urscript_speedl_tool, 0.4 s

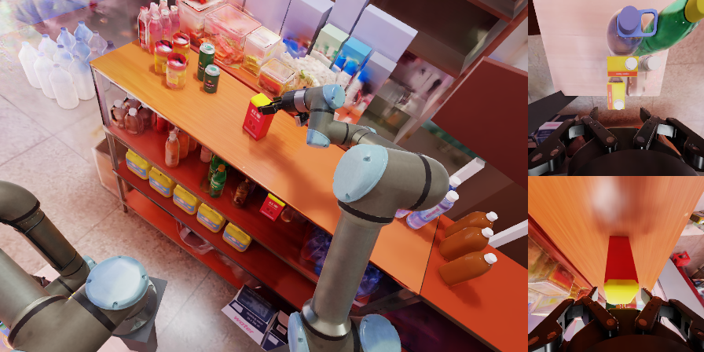R 218 779 886, -52 71 48, -68 0 -73, 88. L -459 1447 312, 10 99 13, -81 0 59, 87. Camera 1730, 21 79 57, 97 -26 0

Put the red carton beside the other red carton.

speedl(in_tool([-0.001, 0.000, 0.022, 0.00, 0.00, 0.00]), a=5) # right
rq_move(118) # right
speedl(in_tool([0.000, 0.000, 0.000, 0.00, 0.00, 0.00]), a=5) # left
rq_move(1) # left
